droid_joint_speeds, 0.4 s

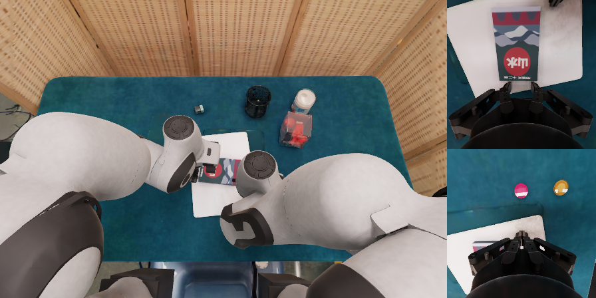R joints 21 11 3 -161 -5 172 78, 333 -95 23, 1 0 -100, -100 8 -1, 1. L joints -15 17 -6 -147 2 165 26, 413 78 30, 1 -2 -100, -100 8 -1, 47. Camera 159 -22 860, 37 1 -93, 4 -100 0

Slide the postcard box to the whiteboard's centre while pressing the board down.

[0.00, 0.00, 0.00, 0.00, 0.00, 0.00, 0.00, 1.00, 0.00, 0.04, 0.01, 0.01, 0.01, 0.03, -0.01, 0.45]
